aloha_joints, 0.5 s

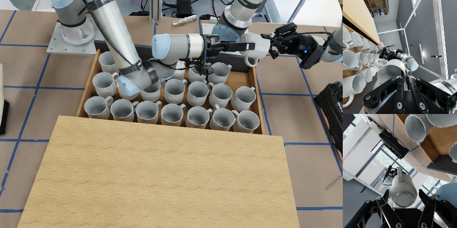R joints 127 -49 102 -223 -29 130, 303 321 267, -15 99 -8, -74 -16 -65, 88. L joints -28 -102 -119 -152 63 108, 292 370 295, 3 -98 19, -23 18 96, 9. Camera 878 14 795, -49 7 -87, 2 100 7
[-0.482, -1.773, -2.073, -2.650, 1.094, 1.891, 0.10, 2.225, -0.863, 1.785, -3.895, -0.500, 2.270, 1.00]

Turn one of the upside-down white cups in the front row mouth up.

[-0.481, -1.773, -2.073, -2.512, 1.087, 1.712, 0.00, 2.168, -1.011, 1.922, -3.636, -0.475, 2.045, 1.00]
